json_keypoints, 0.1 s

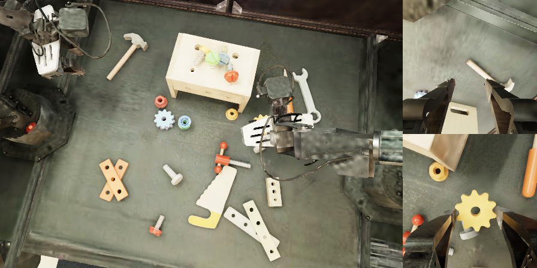R 82 -133 69, 37 14 -92, 35 -94 0, 51. L 152 341 115, 11 -29 -95, 94 35 0, 42. Camera -104 -7 695, 21 4 -98, 17 -99 0
{"right": {"points": [37.5, -149.3, 179.0, 69.3, -99.5, 68.7, 94.1, -166.1, 68.6]}, "left": {"points": [139.5, 375.5, 229.7, 181.5, 351.9, 115.5, 123.3, 330.5, 115.4]}}

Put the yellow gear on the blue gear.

{"right": {"points": [23.0, -83.6, 195.1, 59.4, -45.4, 86.2, 72.5, -72.4, 85.3]}, "left": {"points": [139.3, 375.8, 229.7, 181.2, 352.1, 115.5, 123.4, 330.8, 115.3]}}
